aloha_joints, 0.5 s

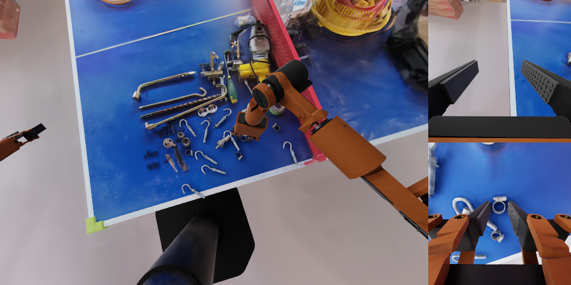R joints 114 -73 -120 -69 26 83 50, 329 -294 16, 0 0 -100, -50 -86 0, 31. L joints -79 -90 104 -101 16 46 -21, 534 385 147, 71 0 -71, 2 -100 2, 72. Torso joints 120. Base. Camera 194 -172 651, 23 -1 -97, -29 -96 -5
[-1.371, -1.569, 1.814, -1.755, 0.277, 0.805, -0.364, 0.99, 1.981, -1.275, -2.087, -1.203, 0.451, 1.452, 0.873, 0.42, 0.120, 0.000, 0.000, 0.000]

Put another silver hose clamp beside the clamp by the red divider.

[-1.371, -1.569, 1.814, -1.755, 0.277, 0.805, -0.364, 0.99, 1.981, -1.275, -2.087, -1.203, 0.451, 1.452, 0.873, 0.27, 0.120, 0.000, 0.000, 0.000]
